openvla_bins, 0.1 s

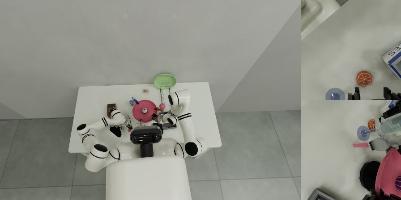R 26 144 1415, -37 10 92, -64 -75 -17, 6. L -169 209 1436, 11 34 93, -80 -53 29, 49. Camera 1438, -1 -46 -89

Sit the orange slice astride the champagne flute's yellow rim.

128 128 128 128 128 128 0 129 126 128 128 128 127 186
